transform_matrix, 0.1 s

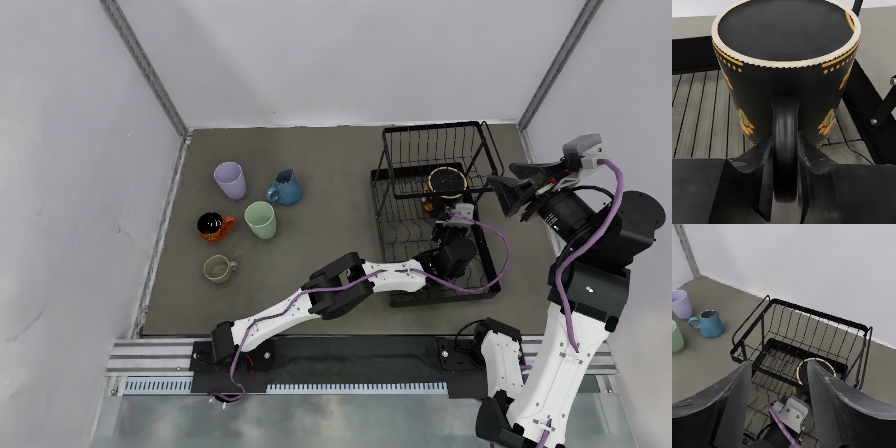R 226 -255 438, 87 49 1, 49 -87 1, 43. L 357 -251 80, 100 -9 -3, -9 -100 -2, 13. Camera -154 20 962, 48 3 -88, 0 -100 -3
right matrix: -0.015 0.492 0.871 0.226 0.008 -0.871 0.492 -0.255 1.000 0.014 0.009 0.438; gripper: 0.043
left matrix: 0.029 -0.086 0.996 0.357 -0.018 -0.996 -0.085 -0.251 0.999 -0.015 -0.030 0.080; gripper: 0.013

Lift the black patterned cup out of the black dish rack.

right gripper: 0.044
left matrix: 0.021 -0.089 0.996 0.341 0.003 -0.996 -0.089 -0.252 1.000 0.005 -0.021 0.111; gripper: 0.000
